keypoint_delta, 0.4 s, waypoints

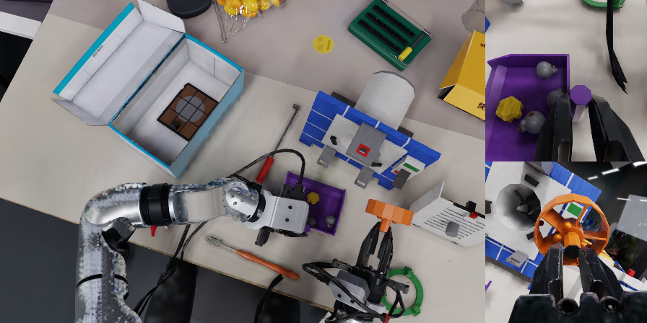R 218 662 76, 31 -23 92, 77 -52 -38, 13. L 109 758 94, 77 60 -22, -31 6 -95, 14. Camera 807, 0 96 28, 100 0 0

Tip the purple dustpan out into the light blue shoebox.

R500500500510493495490506505 L460483462519496578498497554
